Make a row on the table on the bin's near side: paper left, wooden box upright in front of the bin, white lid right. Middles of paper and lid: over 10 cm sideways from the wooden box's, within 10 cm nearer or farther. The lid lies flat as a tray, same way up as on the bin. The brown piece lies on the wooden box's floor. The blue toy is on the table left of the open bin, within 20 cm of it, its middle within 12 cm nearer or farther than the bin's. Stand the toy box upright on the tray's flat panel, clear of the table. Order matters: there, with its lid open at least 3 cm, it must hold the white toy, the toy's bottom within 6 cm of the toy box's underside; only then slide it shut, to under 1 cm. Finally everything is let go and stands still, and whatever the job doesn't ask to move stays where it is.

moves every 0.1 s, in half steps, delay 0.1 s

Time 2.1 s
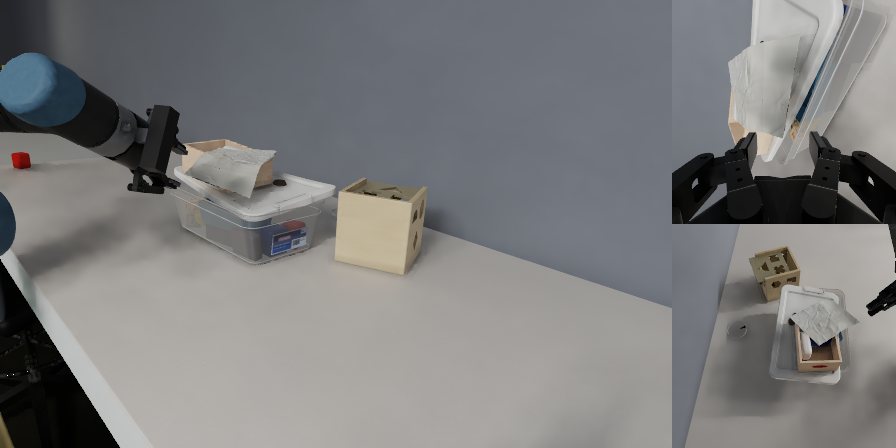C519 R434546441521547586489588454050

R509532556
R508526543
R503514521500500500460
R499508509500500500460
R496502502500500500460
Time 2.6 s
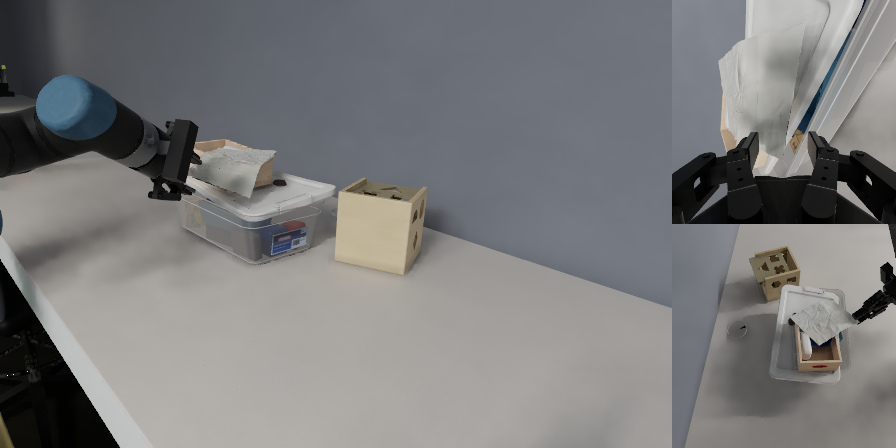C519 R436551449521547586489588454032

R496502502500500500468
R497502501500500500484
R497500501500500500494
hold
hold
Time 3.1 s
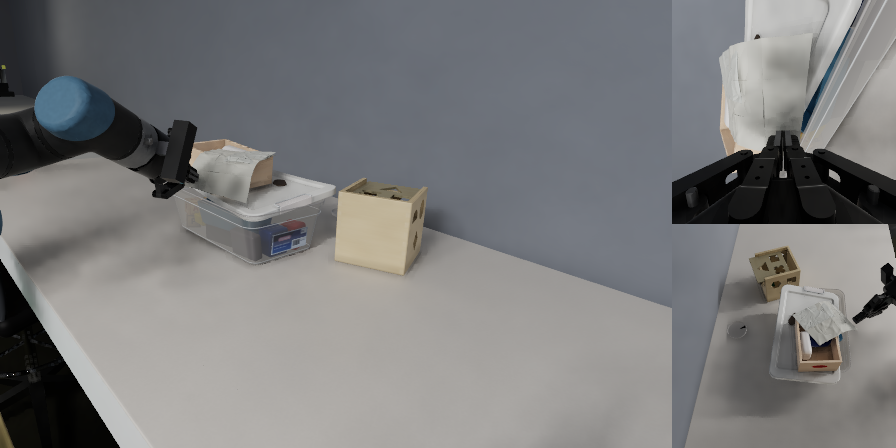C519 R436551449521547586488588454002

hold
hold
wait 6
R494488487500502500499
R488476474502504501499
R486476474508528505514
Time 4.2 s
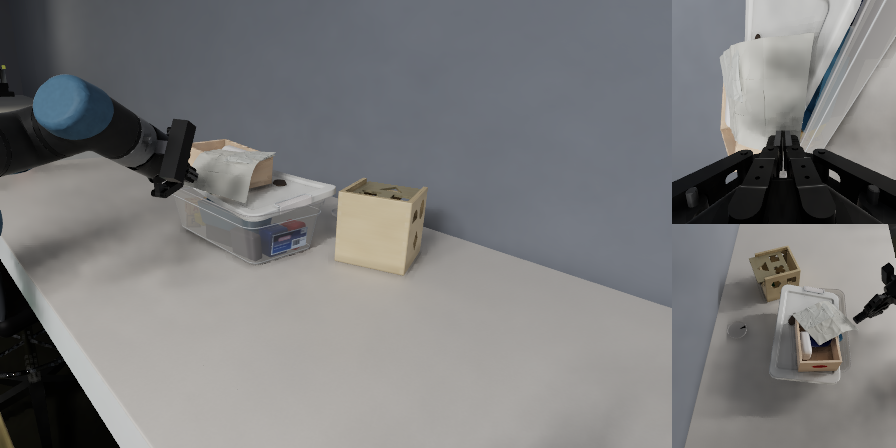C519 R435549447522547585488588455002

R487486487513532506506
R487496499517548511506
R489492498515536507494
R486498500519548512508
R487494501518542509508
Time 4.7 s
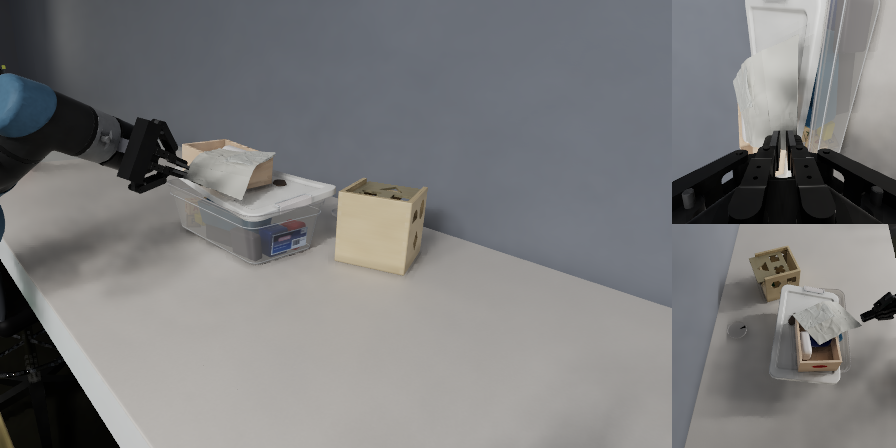C519 R432546446545540580472591471009

R480498506524560515507
R485496502518544509500
R482502505520554513506
R491502504515538507506
R485504512520554513505
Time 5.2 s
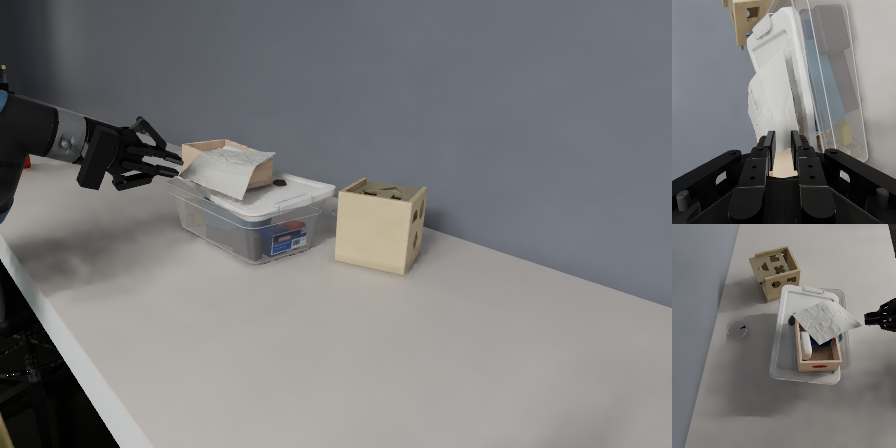C519 R428546447571534562457590499021

R491502504516542508500
R489506514521554511505
R492506509516542508505
R487510520523562512505
R488512519526570514500
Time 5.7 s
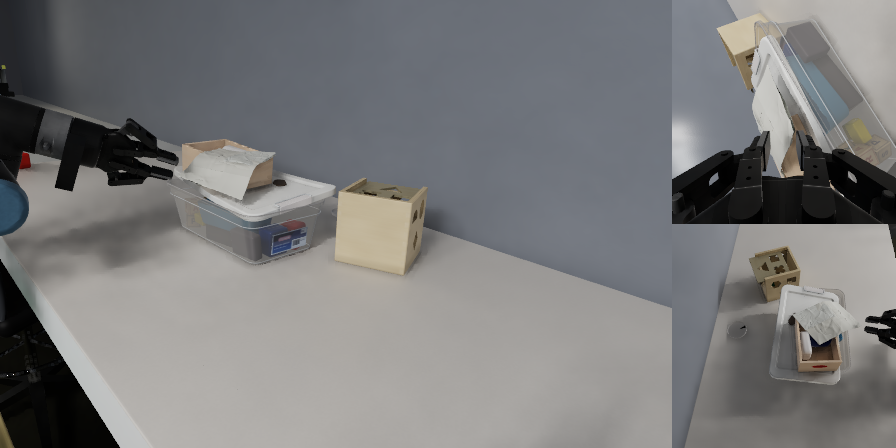C519 R427547448587533538456586527026

R484516528533584516500
R489512521526566512505
R493510515516544508505
R497506508507520504500
R498502506503508502500
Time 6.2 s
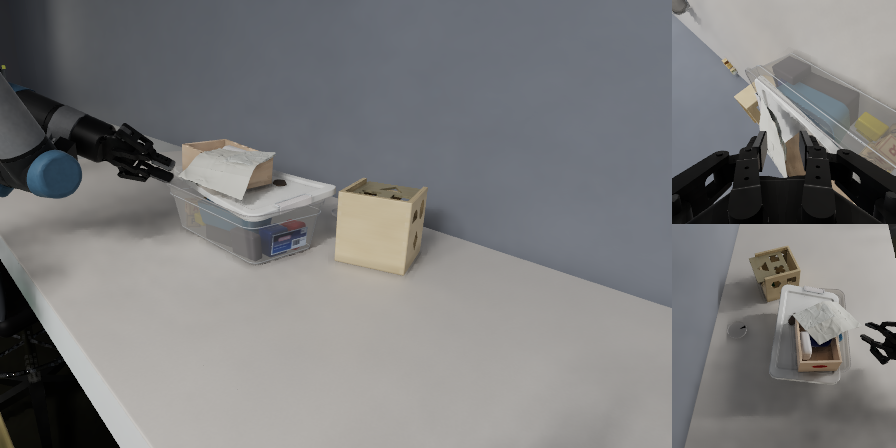C519 R424550452593537501470574560032

hold
hold
hold
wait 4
R502498497489496498500
R505494492478494498500
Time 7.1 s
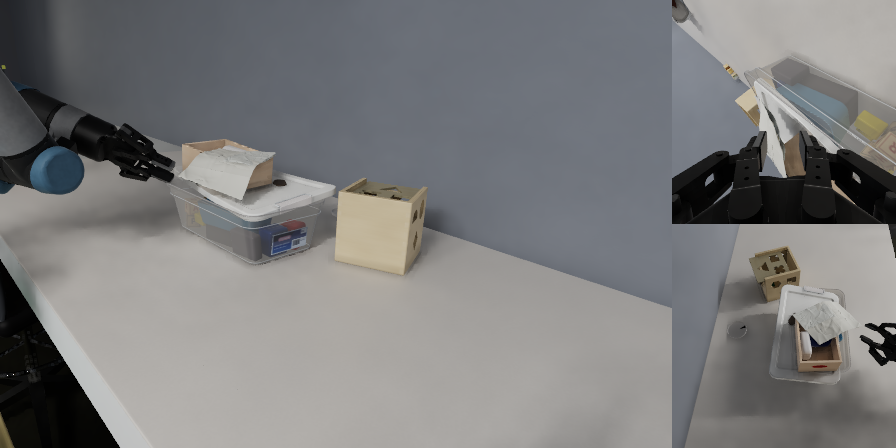C519 R424550452593537501469575559032

R508492488464490496500
R510492485462488497500
R529502488473492497500
R549514491488498500500
R554520494
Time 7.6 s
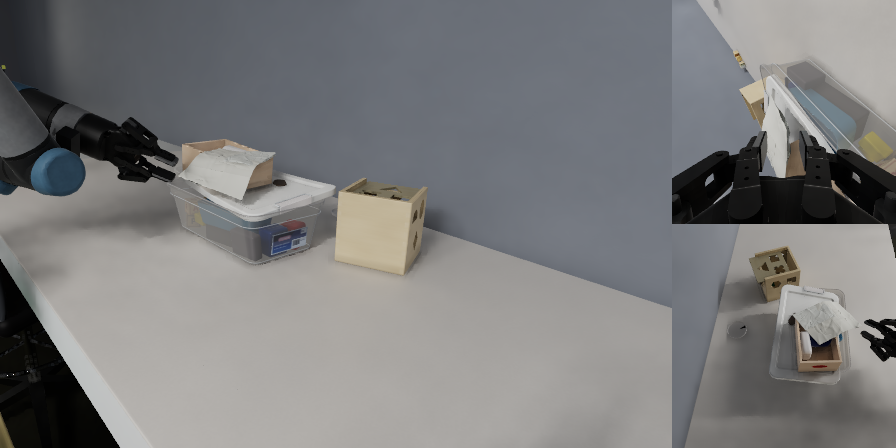C519 R429549450594535500468586539032

R543516496
R523510498
R511506498
R502502497500500500468
R502500497501500498468
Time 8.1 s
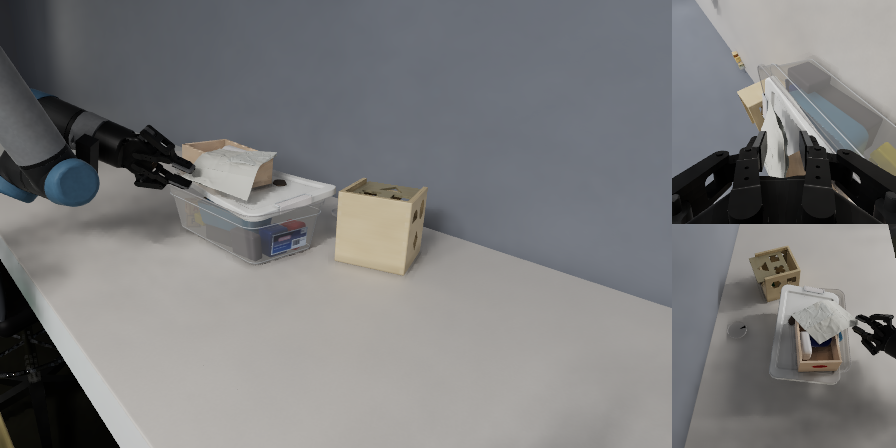C519 R434551450593536499467586540029

R502502497500500500471
R502502497500500500486
R502502497498500499491
R501500498500500500491
R499502497500502500491
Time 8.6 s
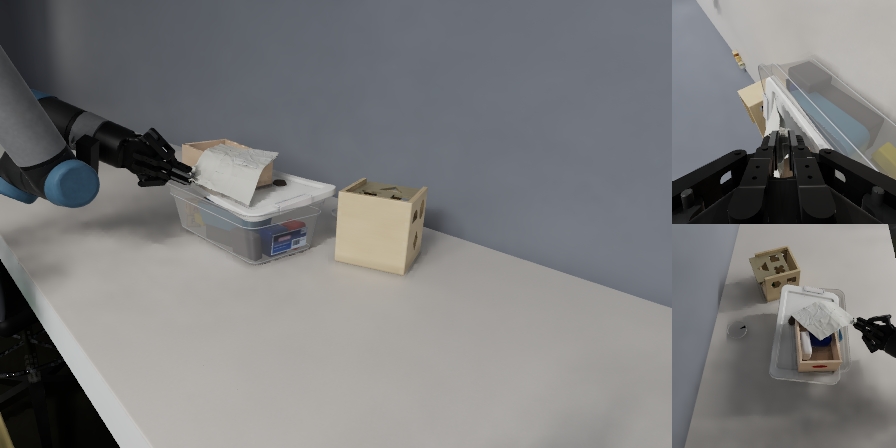C519 R434551450594535500468586539010

hold
hold
hold
hold
hold
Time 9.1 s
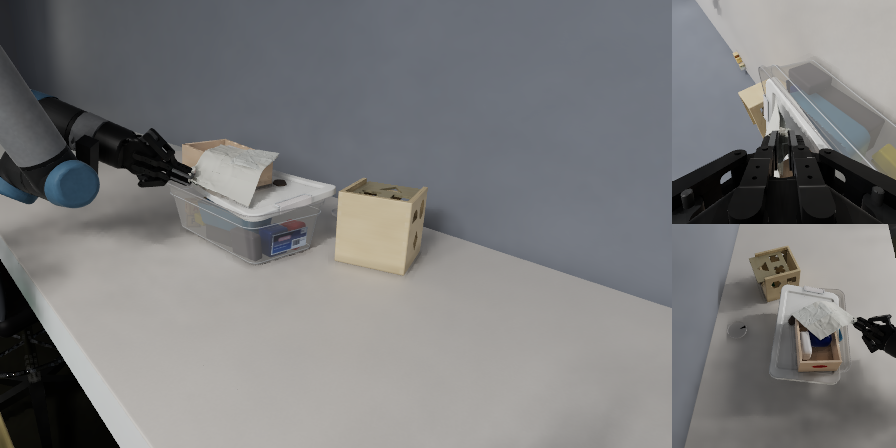C519 R434551450594535499468586540010

R493480496
R489460491
R479424482
R473406476
R445402489496494502491
R425414509491490506491
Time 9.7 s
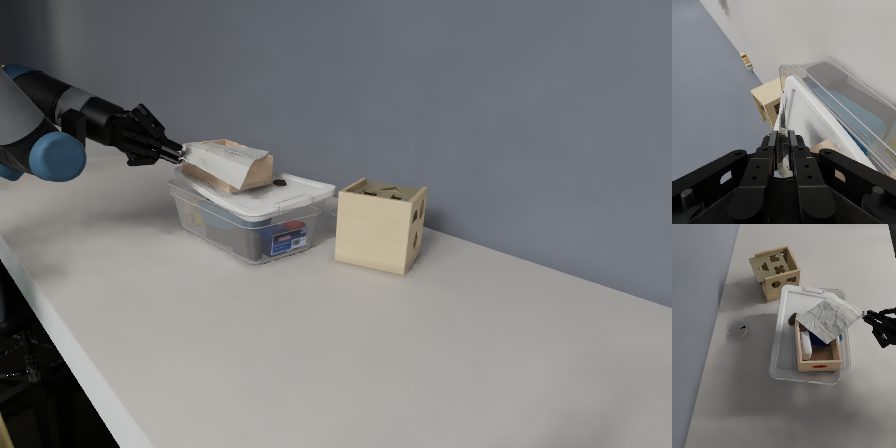C519 R429537446593536499467586539010

R393452548483480513491
R378480572478476517491
R365504592474470519491
R365504592475472517491
R365506592477472518491
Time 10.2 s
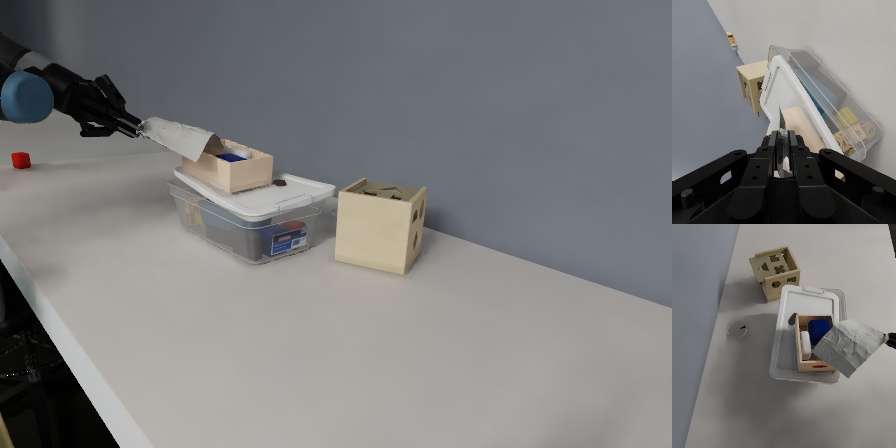C519 R403532461587548508451586515010

R365508592477472518491
R365524585475472520491
R365540578474472519491
R380580547483482513491
R395606523492492505491
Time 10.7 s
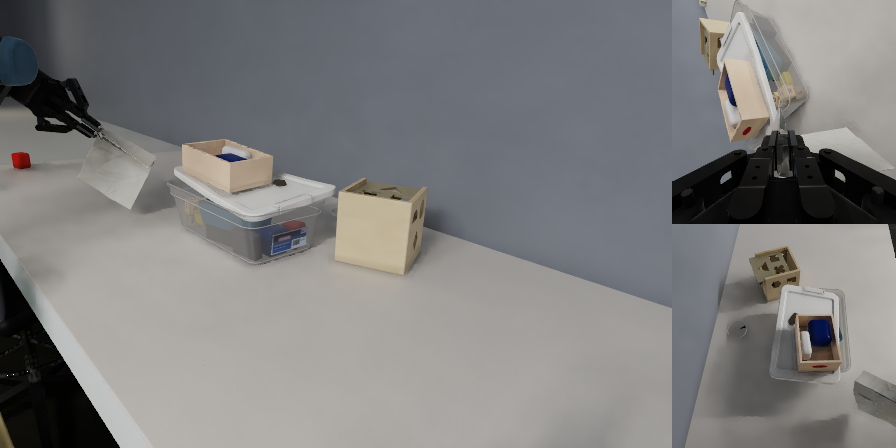C519 R373540478577562515439578488010

R415630496
R422630488
R440616483
R450596482
R460576481
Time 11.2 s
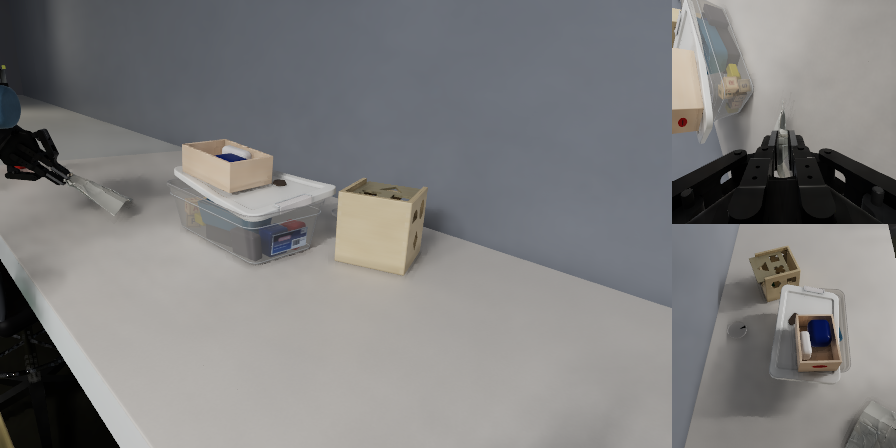C519 R357567476577562515439578488010

R462572478
R470560481
R474552481
R485530490502500501526
R492514495502500501526
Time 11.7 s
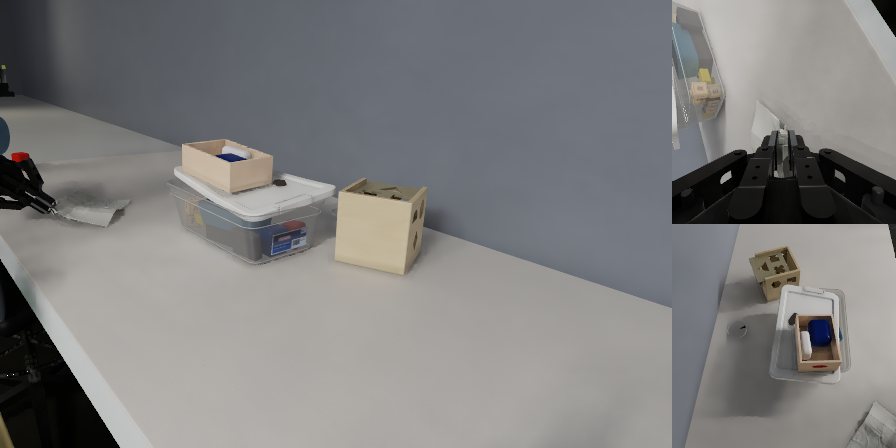C519 R351580472577562515439578488010

R499502502502500501526
R500500500500500500514
hold
hold
hold
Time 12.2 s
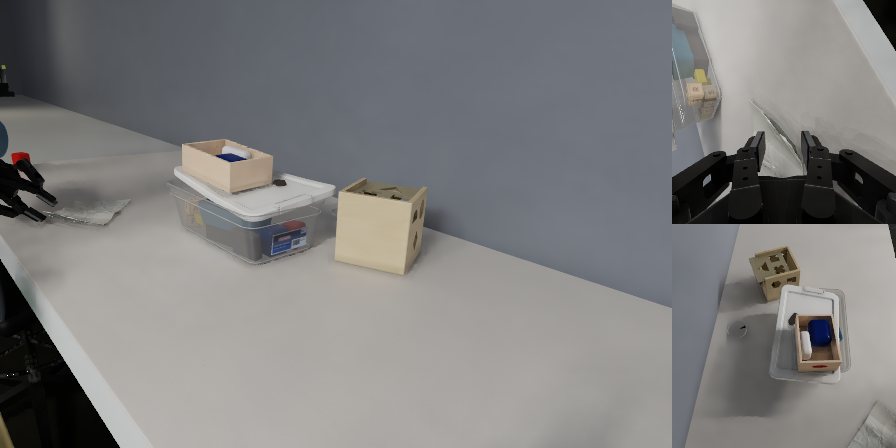C519 R351580472577562515439578488035

hold
hold
hold
hold
hold
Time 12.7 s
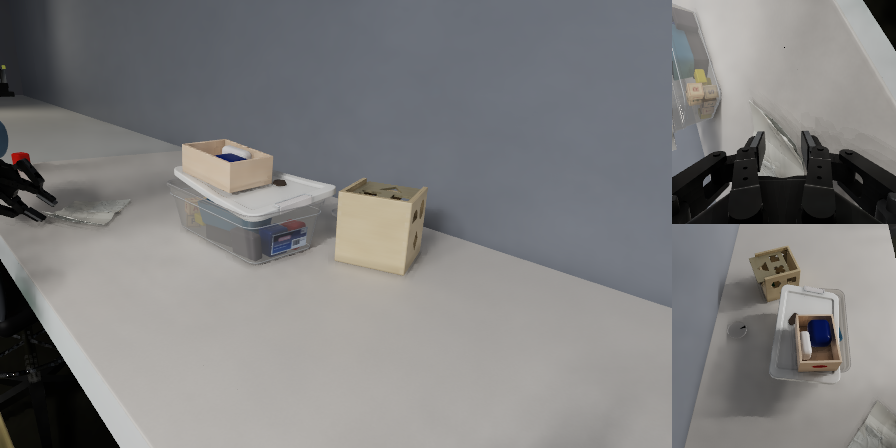C519 R351580472577562515439578488035

hold
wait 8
R481488497
R460478491
R455442493498492506500
R463416495496484514500
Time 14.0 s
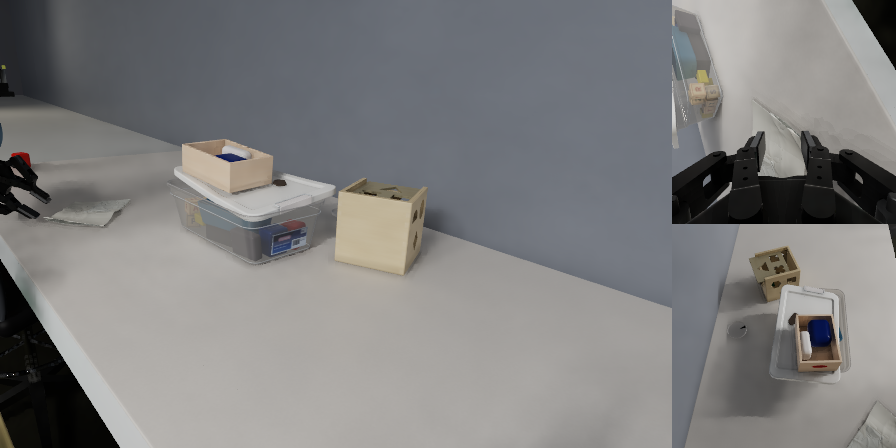C519 R346576471577563515439578488035

R493374500493472526500
R517358504490466534500
R570370509484460540500
R604396512479458544500
R638428514475460543500
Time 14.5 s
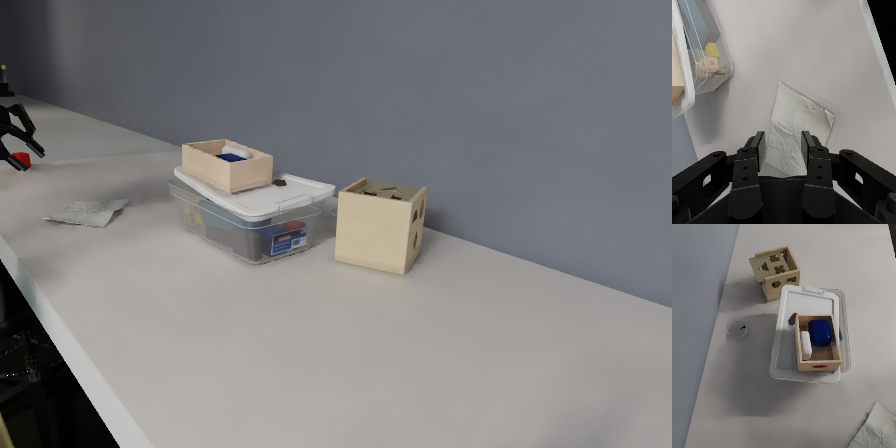C519 R353550471552582525427557463035

R647440515476462542500
R653450517477466540500
R653450517477464540500
R652450514477464540500
R654450515477464540500
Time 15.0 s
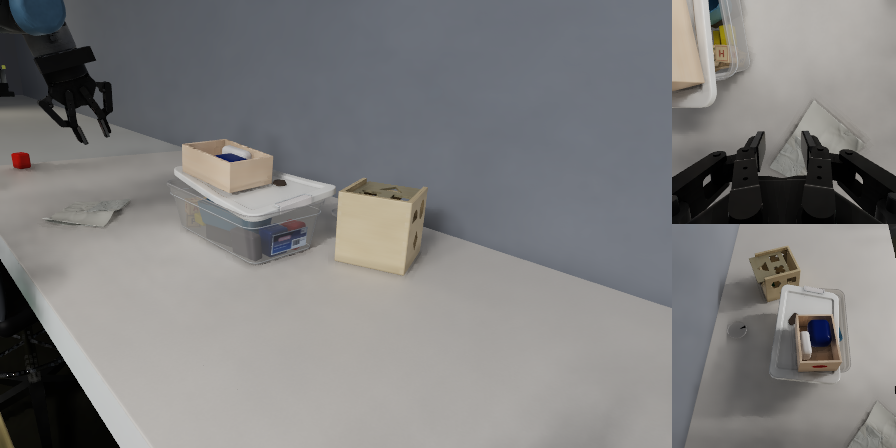C519 R386537474516597517429524434035

R657462515479470536500
R658472516482474531500
R652496514491484518500
R645508514497494508500
R610516510
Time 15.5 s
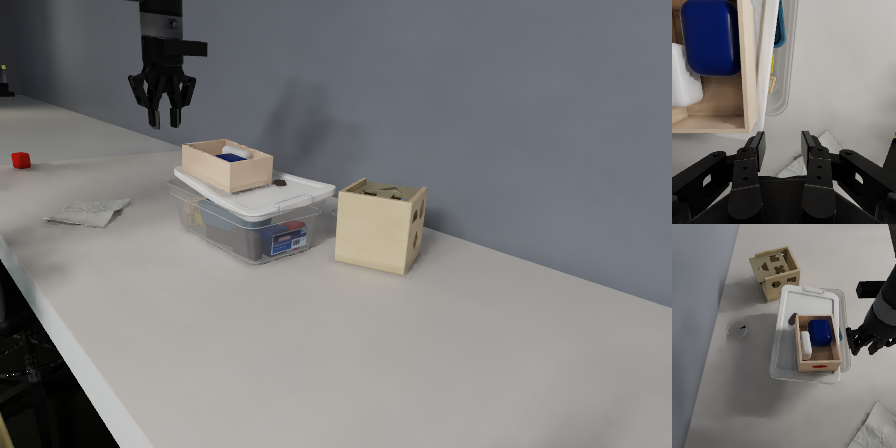C519 R420533477494600508439502421035

R580512508
R537506505
R519502503
R503500502
hold
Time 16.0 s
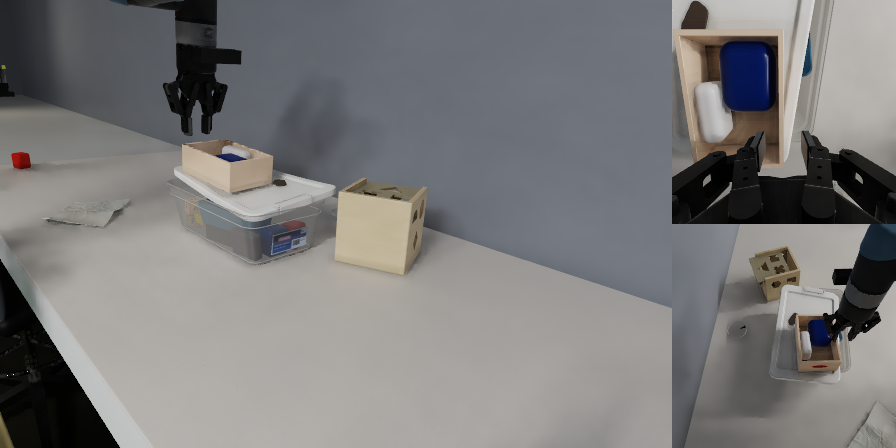C519 R430534479494600508438502421035

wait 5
R501518503
R502534504500502500500
R498560506
R496572507
R494570506
R495554504
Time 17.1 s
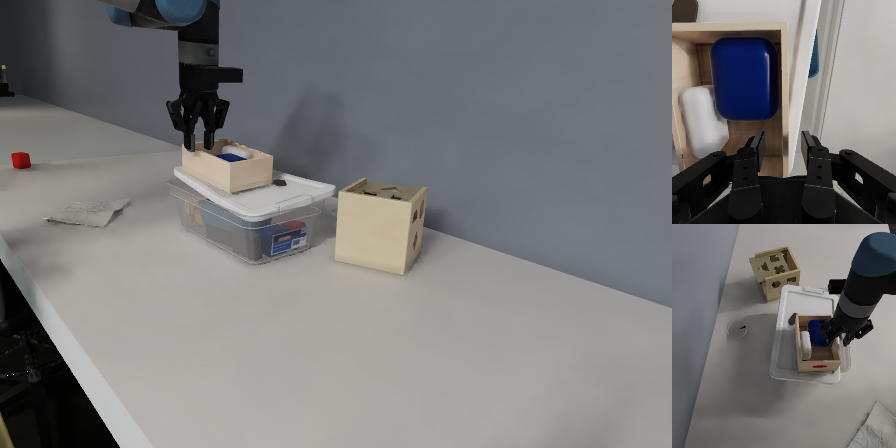C519 R430546480494600508437503422035

R494528501499500502465
R493514500499500502465
R496504500499500502468
R496504500500500500483
R496504500500500500493
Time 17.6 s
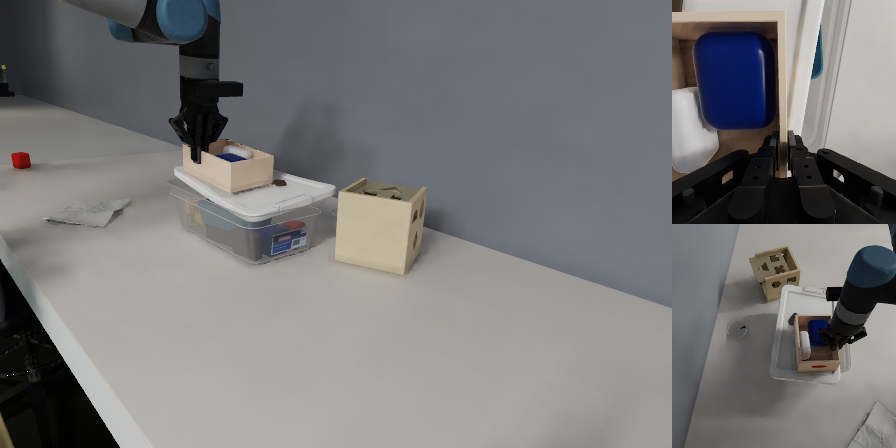C519 R430549480494600508437502422007

R496504500500500500493
R497502501500500500493
hold
hold
R496502500
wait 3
R498478499
R498456499
R478440464498502499493
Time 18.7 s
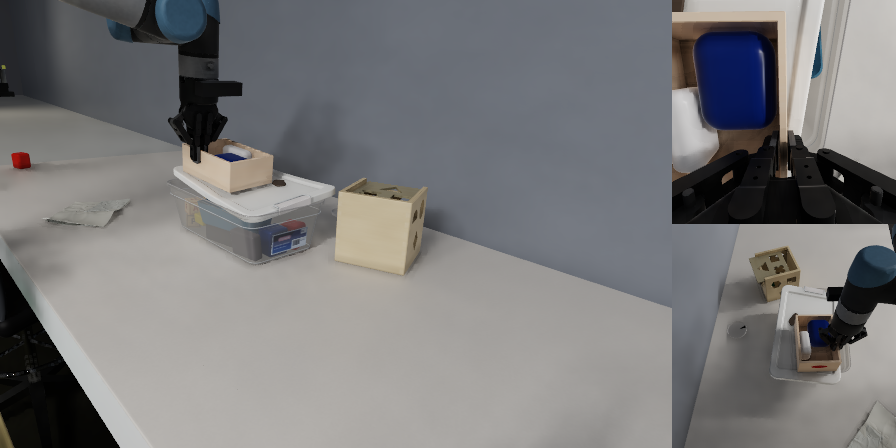C519 R430546480494600508437502422007

R459440431497504498493
R435462385493508496493
R427484368494508494493
R420502354493510493493
R420504354494508494493
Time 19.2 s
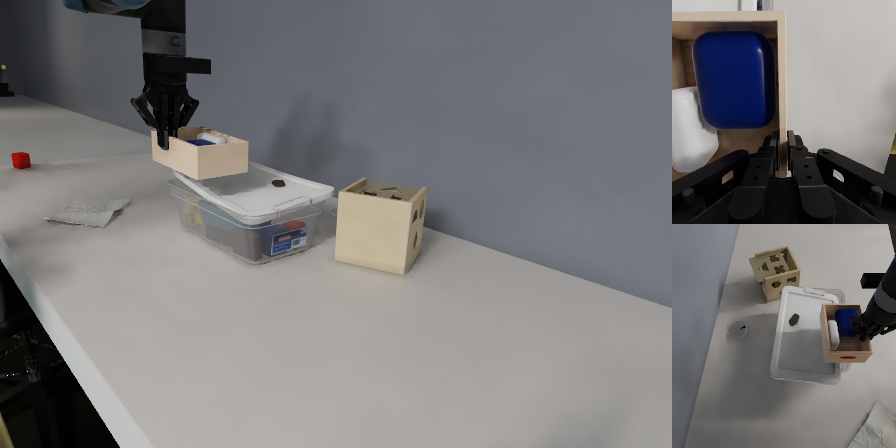C519 R416540457497600504434501425007

R425532365494510494493
R431560373494508494493
R454608416496506495493
R476636452
R495638485
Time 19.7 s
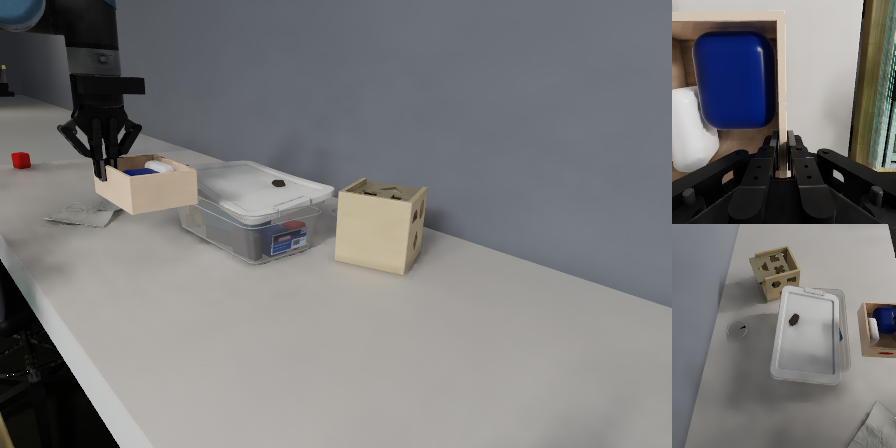C519 R403557434500600500430500429007

R500620493
R503582499
R503560499
R503532499
R501522498
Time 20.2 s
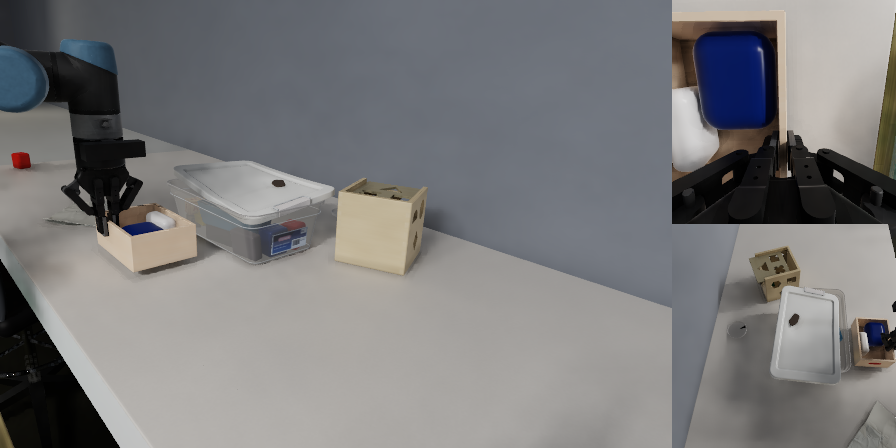C519 R403576433500600500430500429007

R503508499500500500518
R503502499500500500518
R503500499500500500518
R503498499500502500506
hold
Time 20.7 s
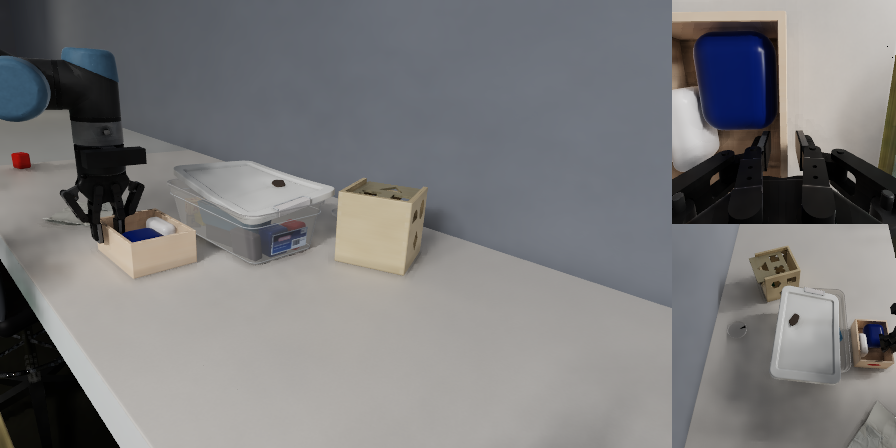C519 R403577433500600500430500429025

hold
hold
R500476500
R500454500
R510434506500522500507
